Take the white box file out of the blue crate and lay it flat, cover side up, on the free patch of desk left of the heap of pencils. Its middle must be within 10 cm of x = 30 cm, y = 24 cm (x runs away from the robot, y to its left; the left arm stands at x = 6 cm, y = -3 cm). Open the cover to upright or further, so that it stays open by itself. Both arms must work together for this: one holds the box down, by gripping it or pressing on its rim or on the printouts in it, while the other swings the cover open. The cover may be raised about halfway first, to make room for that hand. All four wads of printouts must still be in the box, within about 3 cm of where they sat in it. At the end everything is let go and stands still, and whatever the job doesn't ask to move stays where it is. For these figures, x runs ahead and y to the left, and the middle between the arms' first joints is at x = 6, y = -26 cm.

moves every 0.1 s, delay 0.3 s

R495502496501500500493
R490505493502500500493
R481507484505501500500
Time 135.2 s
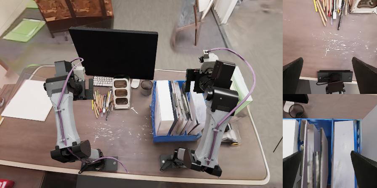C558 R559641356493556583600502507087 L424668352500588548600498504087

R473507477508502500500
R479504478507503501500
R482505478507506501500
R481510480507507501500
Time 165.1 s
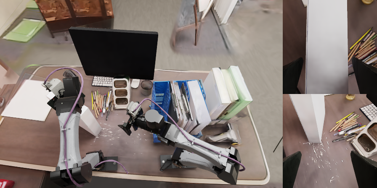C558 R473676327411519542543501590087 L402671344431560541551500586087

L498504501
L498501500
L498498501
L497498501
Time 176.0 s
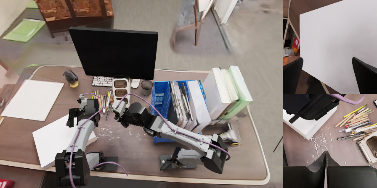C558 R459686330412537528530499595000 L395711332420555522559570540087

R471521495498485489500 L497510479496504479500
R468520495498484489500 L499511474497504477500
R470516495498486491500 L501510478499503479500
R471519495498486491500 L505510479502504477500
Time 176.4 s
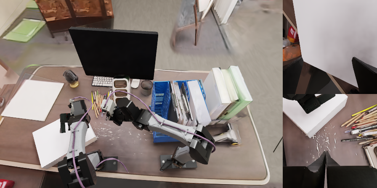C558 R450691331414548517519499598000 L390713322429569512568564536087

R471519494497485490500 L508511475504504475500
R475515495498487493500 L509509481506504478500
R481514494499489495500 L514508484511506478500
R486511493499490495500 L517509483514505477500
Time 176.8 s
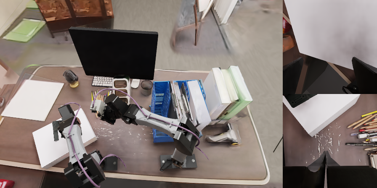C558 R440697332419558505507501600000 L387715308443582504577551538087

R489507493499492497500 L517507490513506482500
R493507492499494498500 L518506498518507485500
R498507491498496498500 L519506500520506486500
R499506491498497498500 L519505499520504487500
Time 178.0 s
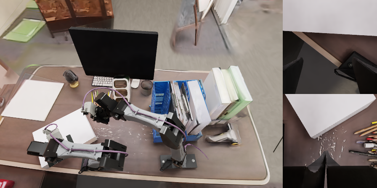C558 R434701331422563496496502600000 L394717289467590527582513556087

L512502519523503502500
L510502520519504501500
L507502521515506501500
L507502520513505499500
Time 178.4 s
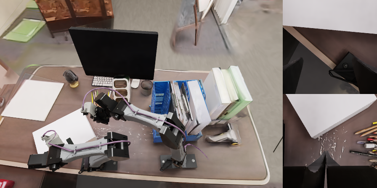C558 R434701331423563495496502600000 L397717287464585538578506562087

L508503518512504498500
L508504517511503498500
L508504516511502498500
L506502514509502498500
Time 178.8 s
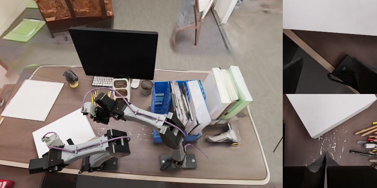C558 R434701331423563495496502600000 L397717288463583542580505560087

L503499511507502500500
L501498509505501501500
L501499506504501500500
L501499503
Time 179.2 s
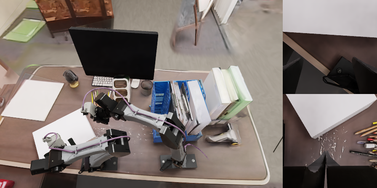C558 R434701331423563495496502600000 L398718291465580548581500559087

hold
hold
hold
hold
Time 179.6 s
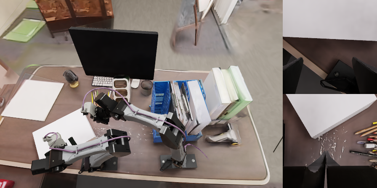C558 R434701331423563495496502600000 L399717293465578551581498558087

L497509499
L494517499499501500500
L491528500499502500500
L490536501499503499500
L491538503499504498500
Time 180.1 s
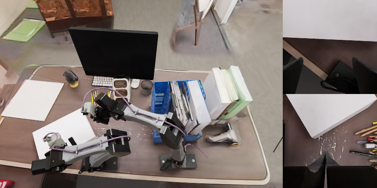C558 R434701331423563495496502600000 L397719292464578551581499558087

L492536505500504498500
L494524507499503498500
L496512510
L496499510
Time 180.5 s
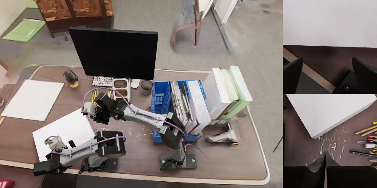C558 R434701331423563495496502600000 L393730292465578552582499557087

L497492508499498497500
L495483506499497498500
L491473507
R498504500 L486465508499498502500
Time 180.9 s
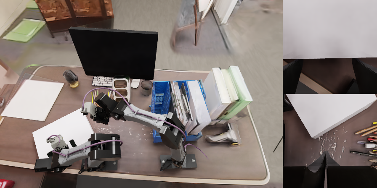C558 R434701331423563495496502600000 L392734296468578553585498553087

R496508499 L485463510500499504500
R491516497 L483462512500499504500
R488523495 L484461513500499504500
R487527494 L483461515500498504500
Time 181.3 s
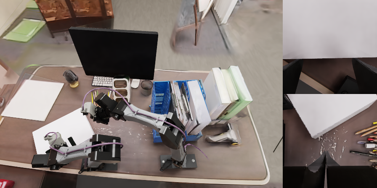C558 R433701331422563495495502600000 L392728298471580552584495554087

R488528495 L483463516500498503500
R487526495 L483465517500498502500
R486525495 L483466518500497502500
R483524492 L484470517500497502500
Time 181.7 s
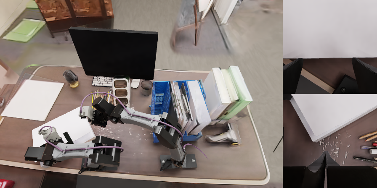C558 R429709328422563494495502600000 L388717302470579553585497553087

R481523490 L486473515500497501500
R480522489 L489482509499497501500
R480517491 L492488505499497501500
R484508496 L494492502499497502500
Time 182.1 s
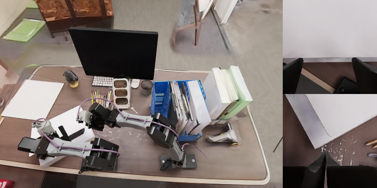C558 R423717325423563494494502600000 L384709307469579553585497553087

R486504501502502502500 L494492502499497502500
R487501504502501504500 L494492502499498502500
R488501504502501503500 L494492502
R492503503 L494493501
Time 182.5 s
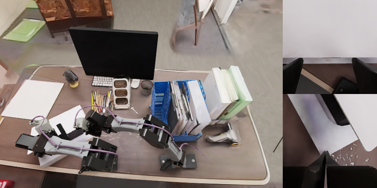C558 R420725320425566493494504600000 L384708308470579553584497554087

R493503502 L496495500
R494503503 L497498500
R496506503
R498508502
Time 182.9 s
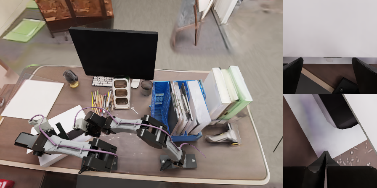C558 R418727321424565494495503600000 L383706308468579552584498555087

R500511502
R501511501
R503511501
R503511501
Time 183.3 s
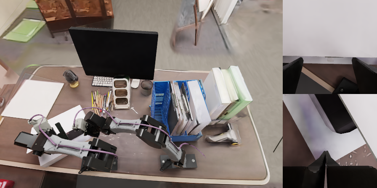C558 R416727321422563495495501600000 L382706308468580551583499555087

R503511501
R503511500
R503511501
R503511500
R503511500
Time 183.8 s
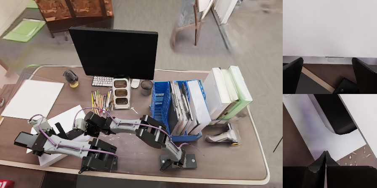C558 R416727321422562495495501600000 L382706308467579551583499555087

R504510500
R504510500
R503510499
R503510499
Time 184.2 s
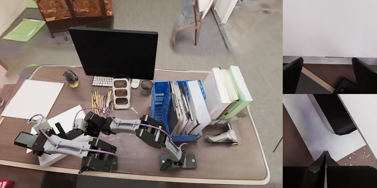C558 R416727321421562495495501600000 L382706308467579551583499555087

R503510499
R503509499
R503509499
R503509499
R503509499
R503509499
R503509499
R503511499 L498498503
R503513499 L495496507500501500500
R504513499 L489489516500502500500
R504513499 L484483522
R504513499499500497500 L482479527
R504513499499500497500 L482478527
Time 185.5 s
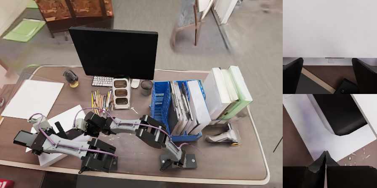C558 R415727321421561495495501600000 L380705311468579552585499552087

R505513499499500497500 L486483521500496499500
R505513499499500497500 L486486521499496498500
R505513499499500497500 L484486524499496498500
R505513499499500496500 L485488521499496499500
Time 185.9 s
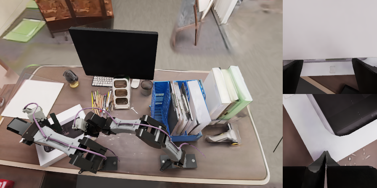C558 R415727321421561495495501600000 L374697321469578554587500550087

R505513499498500496500 L485491522498496498500
R505513499498500496500 L483491525498496499500
R505513499499500496500 L485493522498496498500
R505513499499500496500 L484497522498496498500
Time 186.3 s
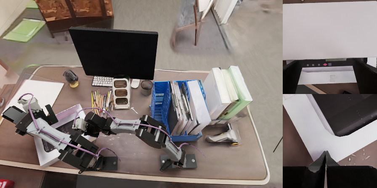C558 R415727321420560495495500600000 L368692330469578554587499550087

R505513499499500496500 L482497525498496499500
R505513499498500496500 L484499522498496499500
R505513499499500496500 L483501524498496499500
R505513499499500496500 L480501527498496499500
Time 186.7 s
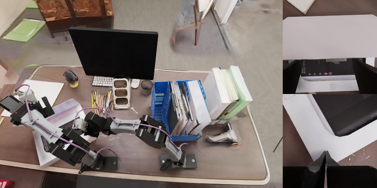C558 R415727321420560495495500600000 L362689340469578554587499550087

R505513499499500496500 L482502524498496499500
R505513499498500496500 L483504523498496498500
R505513499498500496500 L483503522498496499500
R505513499499500496500 L484502522498496499500
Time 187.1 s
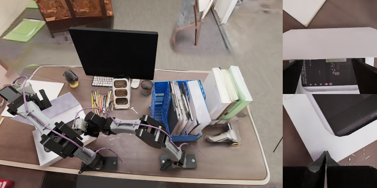C558 R415727321420560495495500600000 L356689351469578554587499550087

R505512499499500496500 L491504512497497499500
R505512499499500496500 L492505508497497499500
R505512499499500496500 L491504507498497499500
R505512499499500496500 L491504509498497499500
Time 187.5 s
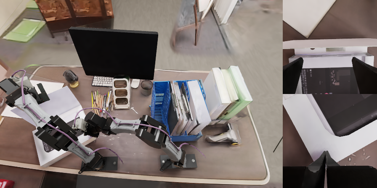C558 R415727321420560495495500600000 L350689359469578554586499551087

R505512499499500497500 L493506507497497498500
R505512499499500497500 L494506505497497498500
R505513499498500496500 L495505503498497499500
R505513499498500496500 L495506502498497499500
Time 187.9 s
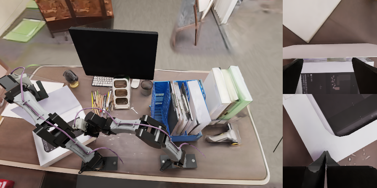C558 R415727321420560495495500600000 L348689363469578554586499551087

R505512499499500496500 L495505503498497499500
R505512499499500496500 L495506504497498499500
R505512499499500496500 L496507502497498499500
R505512499499500496500 L497507499497498499500
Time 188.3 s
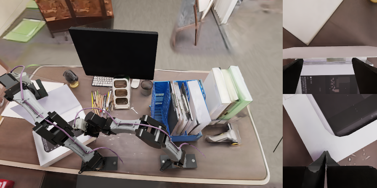C558 R415727321420560495495500600000 L346689365468578554586499551087

R505512499498500496500 L498506497497498499500
R505512499499500496500 L499505496498497499500
R505512499499500496500 L499505496498497499500
R505512499499500496500 L499506496497498499500
